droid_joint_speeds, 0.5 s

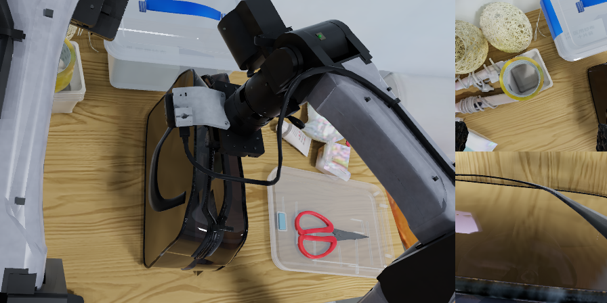R joints 42 109 101 -78 -6 -65, 261 35 161, -4 13 -99, 96 29 0, 17. L joints 11 77 99 -83 5 11, 281 273 317, 48 1 -88, -1 -100 -2, 94. Camera -66 190 718, 48 -28 -83, 15 -91 39

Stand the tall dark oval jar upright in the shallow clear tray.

[0.08, -0.27, 0.22, -0.18, 0.10, 0.08, 1.00, 0.00, 0.00, 0.00, 0.00, 0.00, 0.00, 0.00]
